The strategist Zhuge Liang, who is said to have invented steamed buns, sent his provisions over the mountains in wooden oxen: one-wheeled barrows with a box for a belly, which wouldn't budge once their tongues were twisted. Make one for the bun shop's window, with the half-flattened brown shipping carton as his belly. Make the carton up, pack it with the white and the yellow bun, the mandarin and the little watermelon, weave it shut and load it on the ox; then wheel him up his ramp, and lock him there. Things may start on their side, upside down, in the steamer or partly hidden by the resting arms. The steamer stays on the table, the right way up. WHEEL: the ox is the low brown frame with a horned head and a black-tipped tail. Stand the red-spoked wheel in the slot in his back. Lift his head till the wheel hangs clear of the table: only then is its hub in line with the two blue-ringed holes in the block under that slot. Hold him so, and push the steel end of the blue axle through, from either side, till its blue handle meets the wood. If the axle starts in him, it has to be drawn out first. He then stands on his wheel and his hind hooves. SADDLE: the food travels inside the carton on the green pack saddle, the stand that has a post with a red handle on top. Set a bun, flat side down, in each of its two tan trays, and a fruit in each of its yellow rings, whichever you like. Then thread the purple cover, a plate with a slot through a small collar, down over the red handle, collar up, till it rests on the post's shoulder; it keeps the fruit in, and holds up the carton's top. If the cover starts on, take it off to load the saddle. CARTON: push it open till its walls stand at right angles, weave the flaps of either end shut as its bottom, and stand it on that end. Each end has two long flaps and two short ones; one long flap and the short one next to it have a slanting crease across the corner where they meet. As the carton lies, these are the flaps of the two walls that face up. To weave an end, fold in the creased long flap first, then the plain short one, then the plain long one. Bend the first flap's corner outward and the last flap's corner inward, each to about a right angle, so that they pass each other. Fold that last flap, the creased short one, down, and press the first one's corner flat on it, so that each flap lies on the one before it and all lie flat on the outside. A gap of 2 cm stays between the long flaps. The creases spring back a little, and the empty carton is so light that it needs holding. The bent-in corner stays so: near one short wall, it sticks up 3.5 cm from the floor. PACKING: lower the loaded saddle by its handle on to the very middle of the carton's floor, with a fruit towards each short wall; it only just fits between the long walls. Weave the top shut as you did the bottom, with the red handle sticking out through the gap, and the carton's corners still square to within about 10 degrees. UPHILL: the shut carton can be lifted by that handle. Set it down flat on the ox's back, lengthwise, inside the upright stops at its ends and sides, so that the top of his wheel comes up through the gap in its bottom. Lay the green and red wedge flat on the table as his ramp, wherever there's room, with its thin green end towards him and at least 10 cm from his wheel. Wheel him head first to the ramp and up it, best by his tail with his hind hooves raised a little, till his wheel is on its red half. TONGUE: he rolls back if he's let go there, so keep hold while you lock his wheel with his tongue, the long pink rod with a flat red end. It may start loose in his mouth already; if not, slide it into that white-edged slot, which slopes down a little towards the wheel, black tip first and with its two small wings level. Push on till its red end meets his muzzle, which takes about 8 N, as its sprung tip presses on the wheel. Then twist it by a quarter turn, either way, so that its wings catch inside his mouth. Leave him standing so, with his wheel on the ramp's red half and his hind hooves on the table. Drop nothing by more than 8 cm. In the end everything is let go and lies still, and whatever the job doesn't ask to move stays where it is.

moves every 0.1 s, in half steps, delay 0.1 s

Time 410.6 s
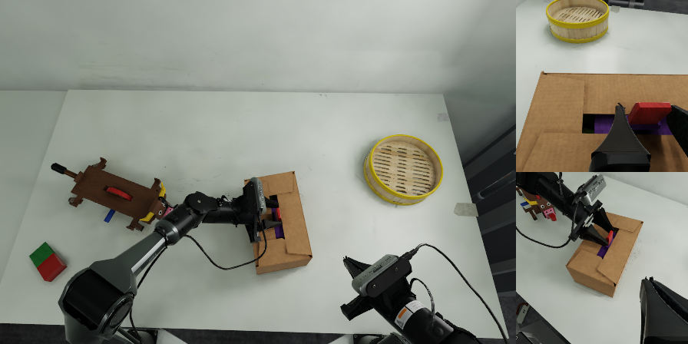C565 R541661275456560567584500555000 L511700311583554511514499401030

R499504504 L502500501502498501471
R501504503 L502502501502498501471
R501504503 L502502501502500501471
R501504506
R501504506
R501504503
R501504503
R499504504
R499504504
R502504504
R502504504
R499504504
R501504506
R502504504
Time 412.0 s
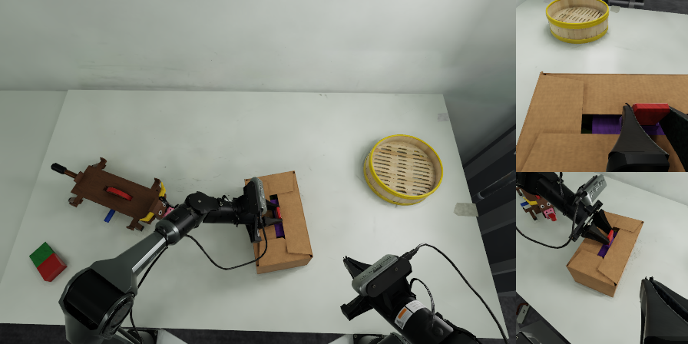C565 R541661275456560567584500554000 L511700311583554512514499401030

R501504503
R499504504
R498504503
R498504503 L500482500
R501504503 L503464499501500498490
R501504506 L500440500
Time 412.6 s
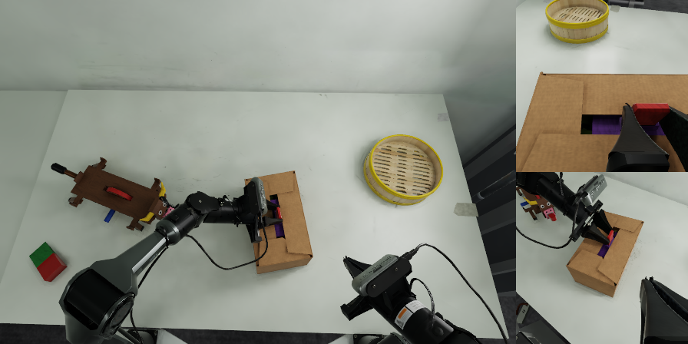C565 R541661275456560567584500555000 L511700311583555511514500401030

R501504506 L500418500
R501504503 L494394498502498494490
R499504504 L492372494504498491490
R499504504 L483362493505496489490
R499504504 L475360497505494489490
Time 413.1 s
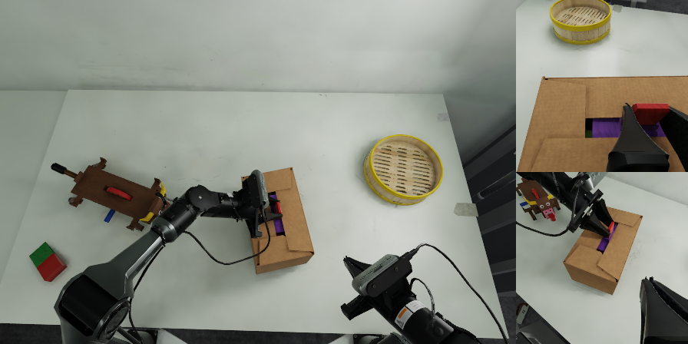C565 R541661275457560567584500554000 L510690312581557512516499401030

R499504504 L473378496507494490490
R499504504 L468380500507492490490
R501504503 L466376501507492490490
R499504504 L468380500507492490490
R499504504 L467376499507490490490
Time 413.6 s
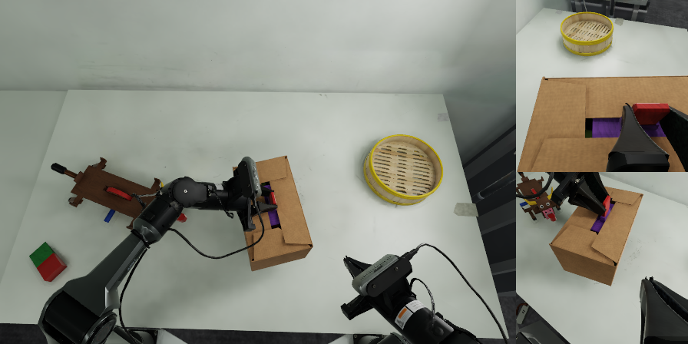C565 R541661275457560567584500554000 L506674313581557515519499402030

R501504503 L464374499507490490490
R501504503 L465382498507490490490
R499504504 L460380499510488490490
R499504504 L454378500510486490490
R499504504 L457388499510486490490
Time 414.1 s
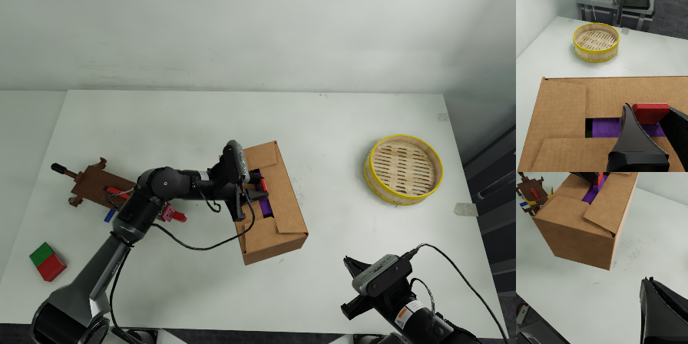C565 R541661275457560567584500554000 L500660314580557520525499403030

R501504503 L443396502510482490490
R499504504 L430404503511480491490
R499504504 L437418503511482491490
R501504503 L429428504513480492490
R499504504 L422438507514476490490
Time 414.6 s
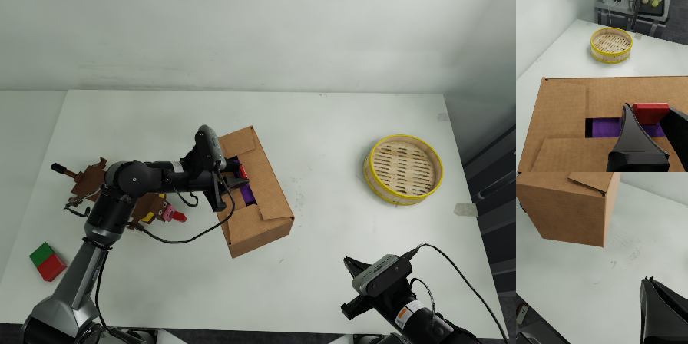C565 R541661275457560567584500554000 L489650318577556530536500407030

R499504504 L429444504511478491490
R501504503 L423452505513476492490
R501504503 L419456507513476492490
R499504504 L429458504513478492490
R499504504 L428456506513478492490
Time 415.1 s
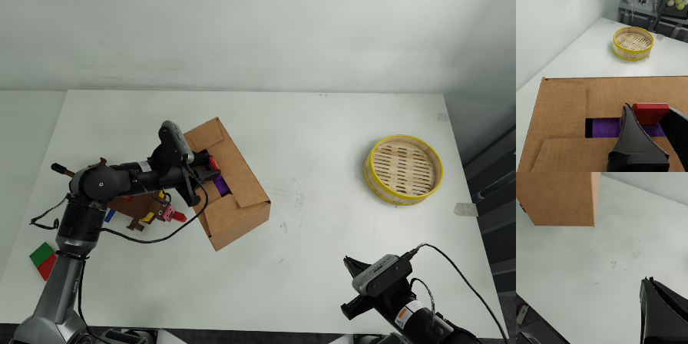C565 R541661275457560567584500554000 L472649322571556543551502414030

R501504503 L423454505514478490490
R501504503 L433452502514480490490
R499504504 L430454503516478491490
R499504504 L426454505515478493490
R501504503 L436456502515480493490
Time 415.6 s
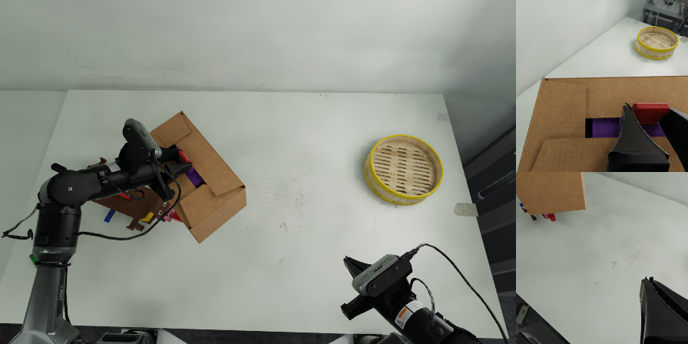C565 R541661275457560567584500554000 L457648325564555554563503422030

R499504504 L432456504516480494490
R499504504 L429456504516478494490
R499504504 L440456502515482493490
R491502506500500500540 L436458502515480496490
R483500507501498503540 L432458504515480496490
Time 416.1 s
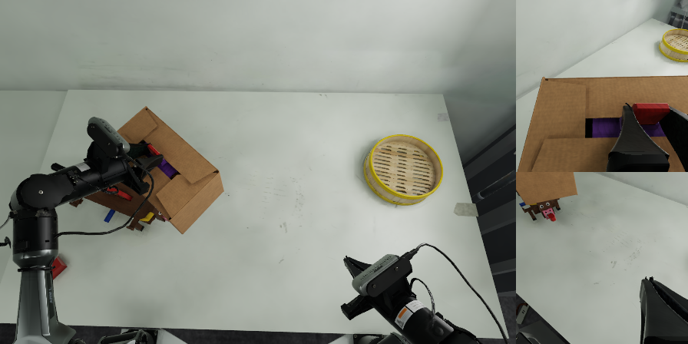C565 R540661275456561566584500555012 L442647329556553564573505432030

R483498507501498503540 L444460500513484495490
R476496513504498505528 L440460502515482496490
R470494516507496505515 L435462506513482495490
R474494513507496505505 L446464504512484496490
R459492518508492506500 L441466508512484496490
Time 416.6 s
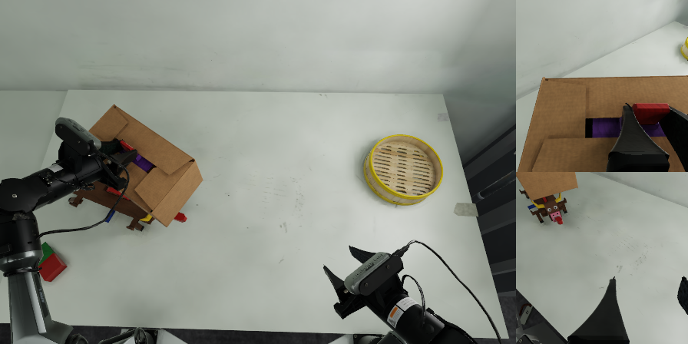C565 R535660276452558566581501558060 L427647331547552571582505443030

R442492521509488508500 L434466510513482499490
R448494520507490507500 L445462508513486499490
R439494521509490508500 L447460510513486499490
R429492521510486510500 L445460508514486497490
R425490524512486511500 L445460508514484497490
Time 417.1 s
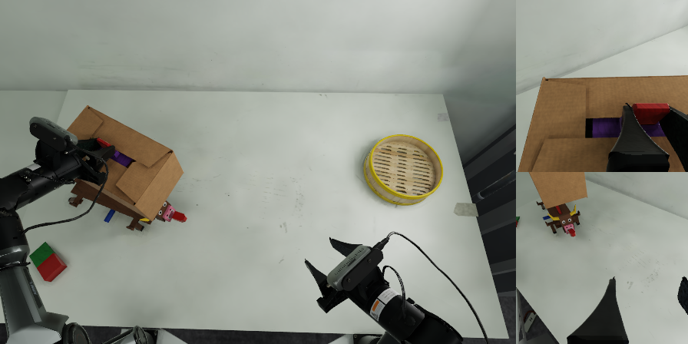C565 R524657279443551564576503565060 L415648334539553576587505451030

R420490525514484512500 L442460511514484500490
R416490522514482512500 L439458511514482500490
R423490520513482509500 L442458511514484500490
R426490519513482509500 L433458512514482500490
R427488518512482511500 L424458515516480501490
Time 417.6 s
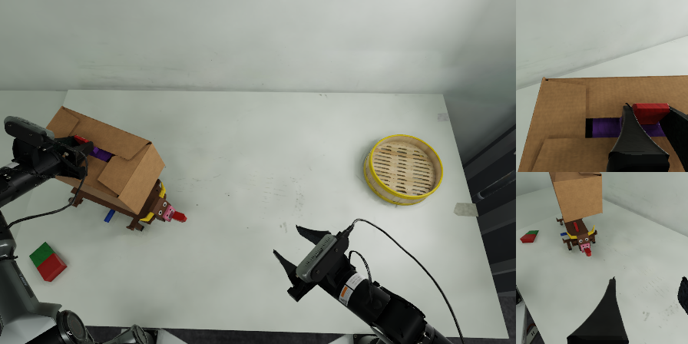C565 R509655284433542561568501573060 L402649337531553579592505461030

R446486511510488510500 L444456510515484503490
R457484509509490508500 L455464508513486502490
R463488508507492507500 L461470507513488502490
R472486505507494507500 L472488502512492501490
R483490503504496505500 L483502500509494501490
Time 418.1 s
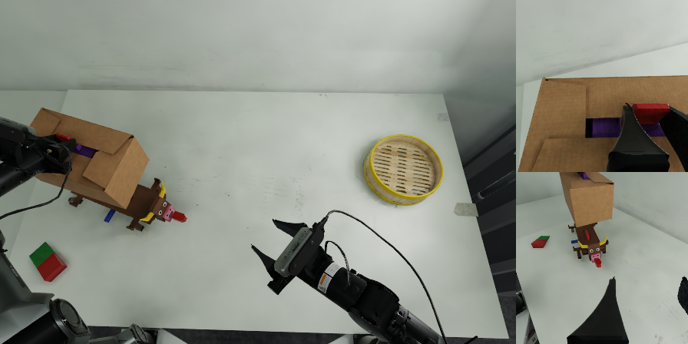C565 R500655287428538558563501578060 L392651339525554581594504467030

R492492502 L501514496507500500490
R494494501 L512516494507502497490
R496494499 L511500495508502498490
R497496501 L512490496510502500490
R497496501 L512484496512502501490
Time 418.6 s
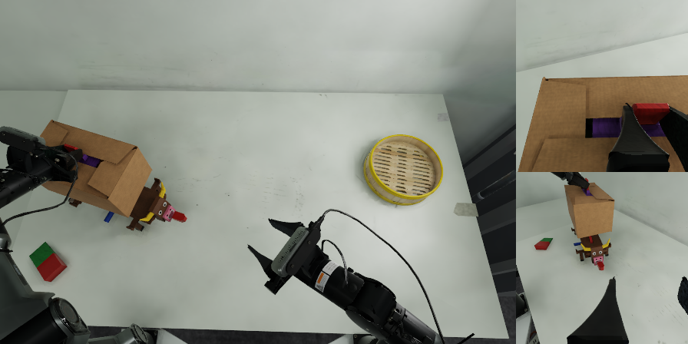C565 R499654286427537557562501579060 L392661338528557577594502465030

R497496501 L512486496513502499490
R497496501 L512484496511500498490
R497496501 L509476497513500499490
R497496501 L508472498512498501490
R497496501 L508470498512498501490
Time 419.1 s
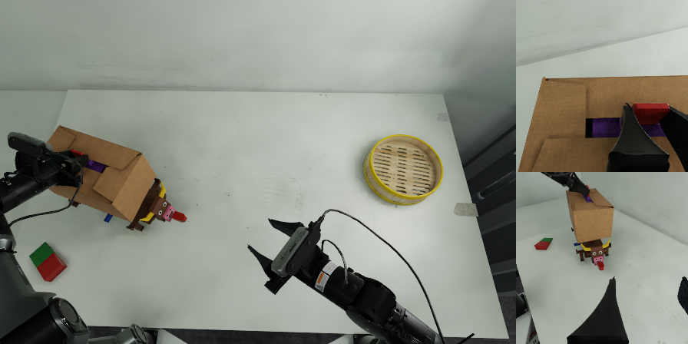C565 R499654286427537557562501579060 L393666337530558576593500463030

R497496501 L508472498512498501490
R497496501 L511476498512500501490
R497496501 L512474496512500501490
R497496501 L511466498513500499490
R497496501 L510460500513500499490
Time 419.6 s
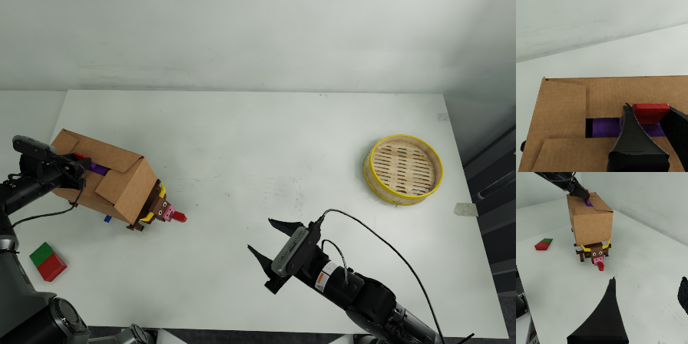C565 R499654286426536557562501579060 L393670337531559575593500462030

L510456500513498499490
L508458498513498499490
L508458498513498499490
L508458498513498499490
L508458498513498499490
L508458498513498499490
L508458498513498499490
L508458498513498499490
L508458498513498499490
L507464500512498501490
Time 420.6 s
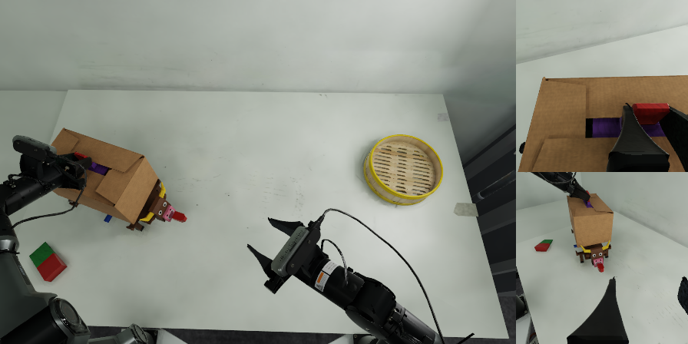C565 R499654287426536557562501579060 L394667337531556577593500462030

L503474499509500501490
L500488500
L497494501
L500494500
L500496500
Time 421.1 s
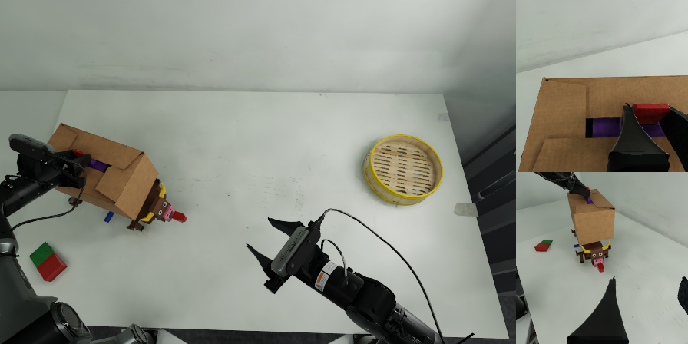C565 R499654287426536557562501579060 L395665337531554578593502462030

L500496500
L500496500
L500496500
L500496500
L498494499
L498496499
L500496500
L501502496
L501508491
L502516487
L500522486499500502490
L500520486
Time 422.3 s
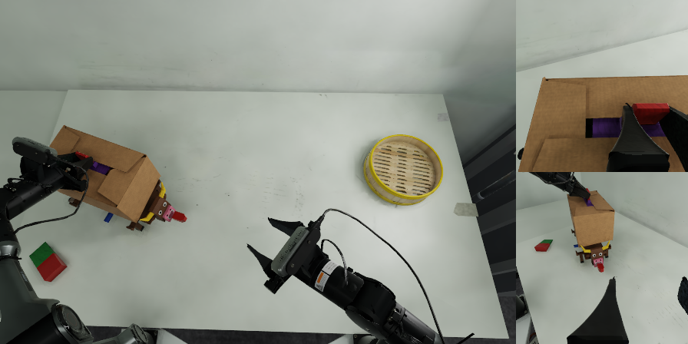C565 R499654287426536557562501579060 L396667335532554578592501461030

L499518487
L497510491
L496504495
L495500497
L496498499
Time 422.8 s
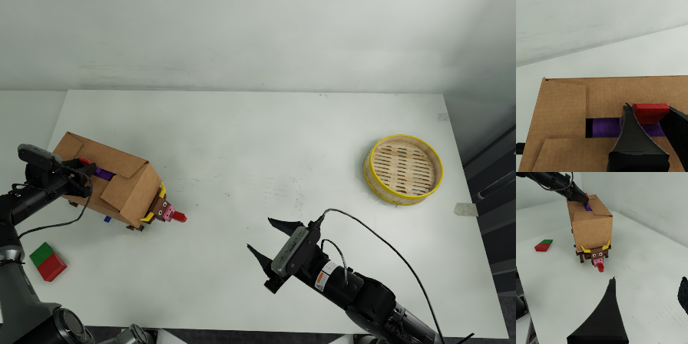C565 R499654287426536557562501579060 L396670334532555578592502461030

L496504499
L497512498
L497518498
L496522499
L496524499
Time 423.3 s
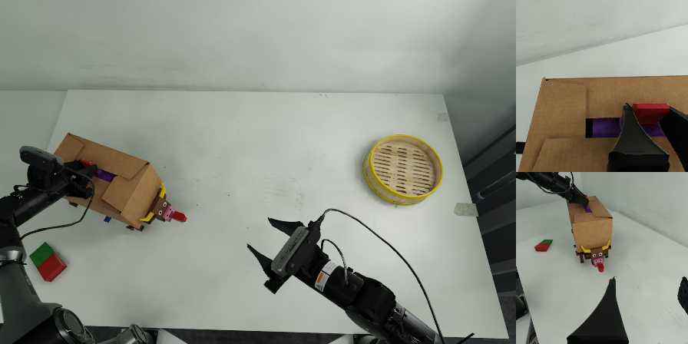C565 R499654287426536557562501579060 L396672334531555578592502461030

L496526499
L496528499
L496530499
L497528501
L496528502
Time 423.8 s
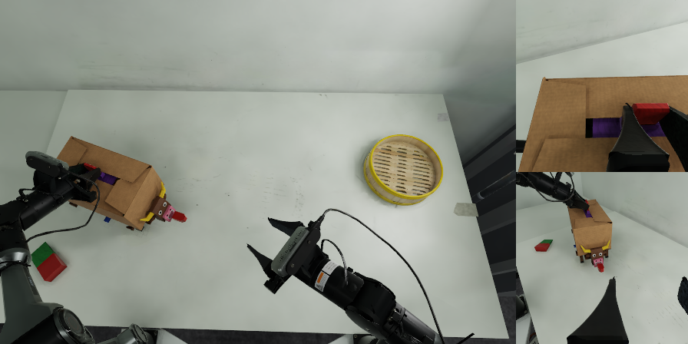C565 R499654287426536557562501579060 L396677334531554578592503462030

L496526502
L497522501
L497524501
L498524499
L498524499
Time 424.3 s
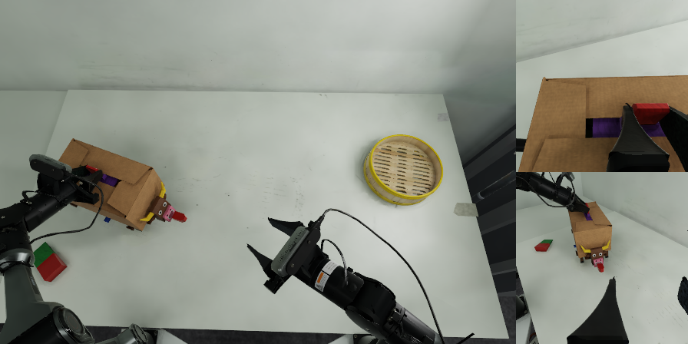C565 R499654287426536557562501579060 L396680334530554579592504462030

L498520499
L497516501
L498514499
L498512499
L500512500
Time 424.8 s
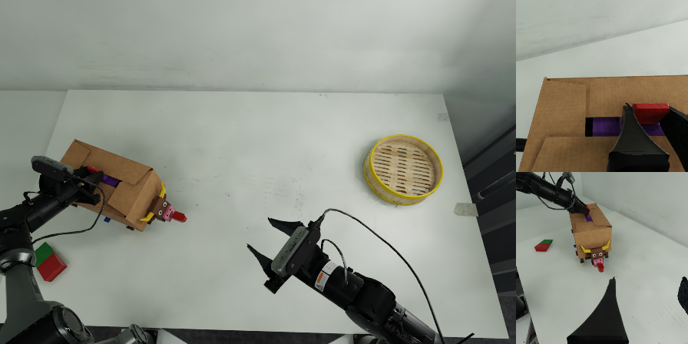C565 R499654287426536557562501579060 L396681334530553579593504462030

L500512500
L498512499
L501512498
L501512498
L501512498
L501512498
L501512498
L501510498
L499508497
L498506499
L498506499
L501506498
L501504498
L501504498
L501504498
L501504498
L501504498
L501504498
L501504498
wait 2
L501506498
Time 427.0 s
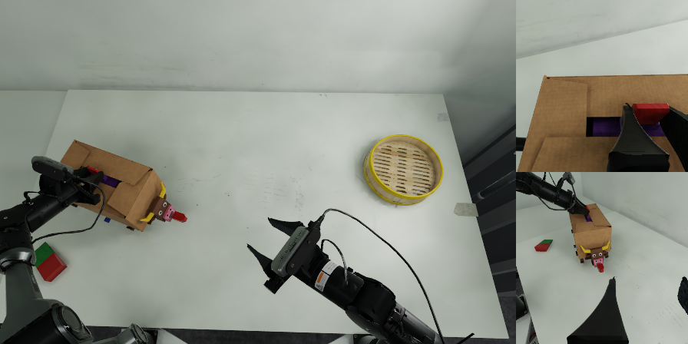C565 R499654287426536557562501579060 L395682334530554579593502463030

L501510498
L501508498499502502528
L501508498501502503528
L501508498499502502523
L501510498497502501505
L499510497
L499510497
